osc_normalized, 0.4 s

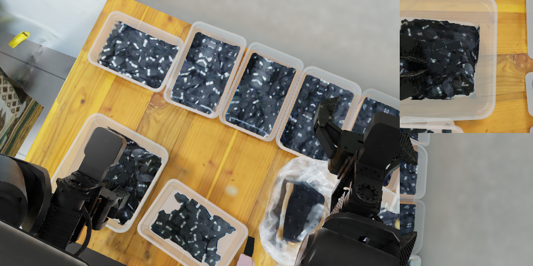R 501 -240 129, 83 10 -55, 14 -99 3, 95. L 167 88 29, 25 0 -97, 1 -100 0, 11. Camera 178 -88 960, 17 9 -98, 47 -88 0

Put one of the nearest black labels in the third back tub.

[0.000, 0.000, 0.000, 0.000, 0.000, 0.000, -1.00, 0.005, -0.003, 0.088, -0.001, -0.004, -0.002, 0.85]
